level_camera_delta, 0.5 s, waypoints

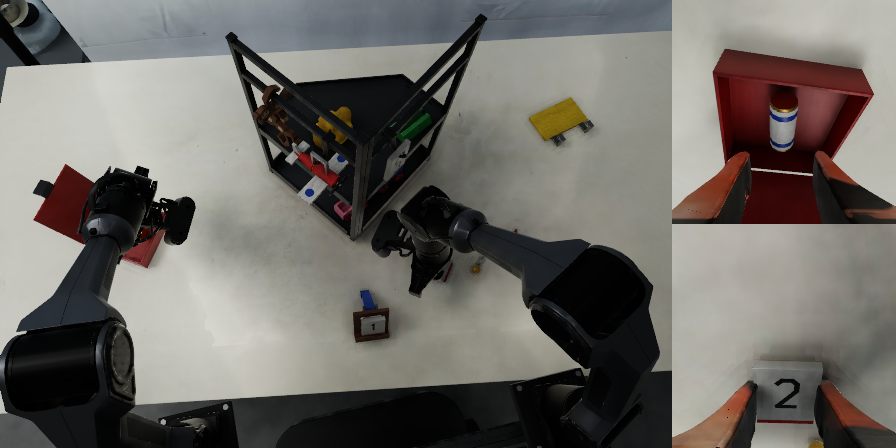R 176 858 204, 23 97 -12, 44 0 90, 39. L -370 794 265, -41 91 10, -19 3 -98, 40. Camera 874, -1 95 31, 100 1 0

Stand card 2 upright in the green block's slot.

R503460514519505515494 L447435496519465481480
